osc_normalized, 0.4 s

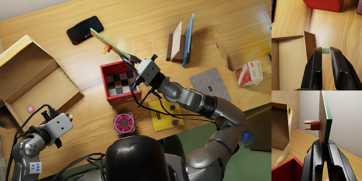R 339 6 220, 71 70 4, 69 -71 13, 4. L 198 207 127, 46 -49 -74, -87 -41 -27, 9. Camera 97 10 942, 19 -3 -98, -15 -99 0

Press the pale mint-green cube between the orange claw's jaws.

[-0.001, -0.001, 0.003, 0.000, 0.000, 0.000, 1.00, 0.082, -0.071, 0.056, -0.127, -0.103, 0.013, 1.00]
